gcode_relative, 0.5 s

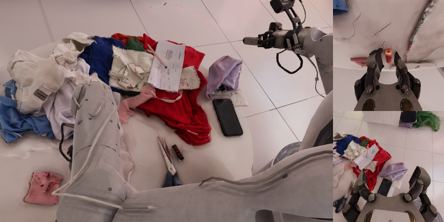R 453 -242 298, 79 13 -60, 16 -99 -1, 121. L 322 330 17, -23 14 -96, -53 -85 0, 28. Camera 62 462 822, 36 -46 -81, -44 -85 28

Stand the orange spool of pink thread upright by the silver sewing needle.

T2 G91 G1 X-0.1 Y-0.2 Z-6.5 A0.0 B0.0 C0.0 S31.2
